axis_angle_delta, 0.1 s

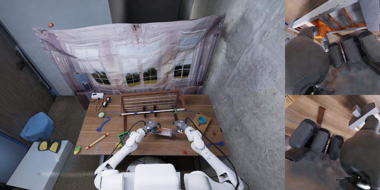R 455 -222 178, -5 10 -99, -99 12 6, 77, tips -62 -125 231, -59 -220 232, -17 -147 130, 6 -146 128, 25 -145 122. L 461 -95 162, -6 -42 -90, 99 -15 0, 10, tips -73 155 215, -75 173 216, -37 148 124, -17 150 124, 3 154 118. Camera -89 39 1346, 63 2 -77, 0 -100 -3

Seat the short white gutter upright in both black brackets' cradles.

right position: 1.5 -3.2 -0.2; rotation: -0.98 -0.06 0.21 9.8; gripper: 8.0; index: 0.0 0.1 0.0
left position: 2.7 -0.4 0.6; rotation: 0.43 -0.89 0.15 4.2; gripper: 0.0; ring: 0.0 0.0 0.0
